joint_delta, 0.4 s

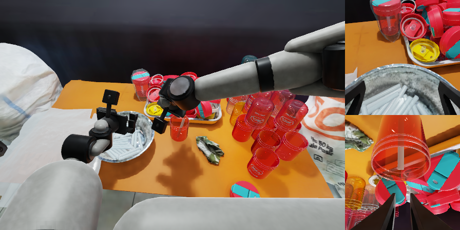R joints -74 12 -90 -95 -40 33 -78, 507 33 144, 41 -29 -86, 59 81 1, 18. L joints 28 33 18 -143 26 43 -11, 508 242 125, 88 -22 -43, -25 -97 -1, 89. Torso joints 153. Base. Camera 64 61 580, 70 0 -72, 1 -100 0

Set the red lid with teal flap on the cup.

R500558490412529563497555 B500500500
